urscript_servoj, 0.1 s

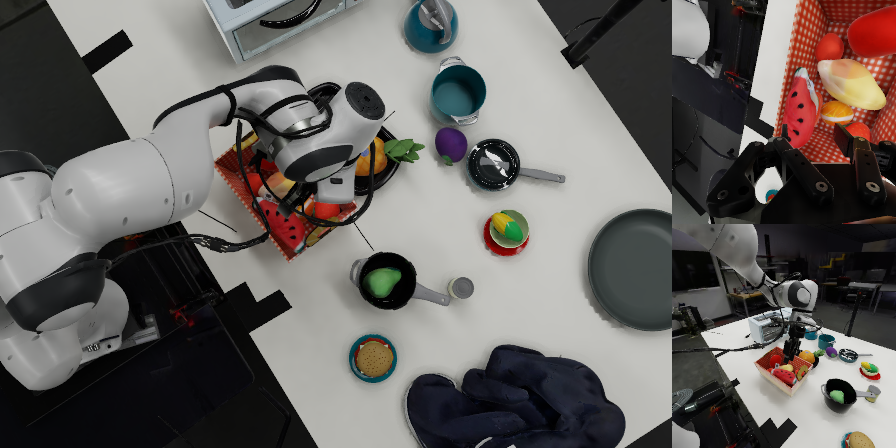R joints 5 18 -9 -113 -4 103 70, 468 -61 156, -48 -6 -88, 84 26 -48, 58. Camera 440 -251 1375, 6 9 -99, 84 -55 0
servoj([0.0801, 0.3081, -0.1651, -1.9742, -0.0629, 1.7898, 1.2242])
rq_move(87)

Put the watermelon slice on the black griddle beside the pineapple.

servoj([0.0926, 0.3008, -0.1782, -1.9806, -0.0834, 1.7583, 1.3174])
rq_move(88)
